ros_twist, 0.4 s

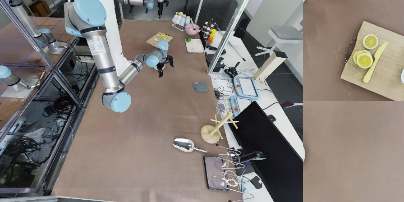R 431 -249 195, -5 17 -98, 23 -96 -18, 87. L 414 751 248, 5 1 -100, -20 -98 -2, 87. Camera 417 -1126 1005, -3 57 -82, 100 7 1

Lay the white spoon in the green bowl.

right_twist: {linear: {x: 0.001, y: 0.001, z: 0.000}, angular: {x: 0.00, y: 0.00, z: 0.00}}
right_gripper: {position: 0.087}
left_twist: {linear: {x: -0.024, y: -0.210, z: -0.157}, angular: {x: 0.05, y: 0.25, z: -0.33}}
left_gripper: {position: 0.087}
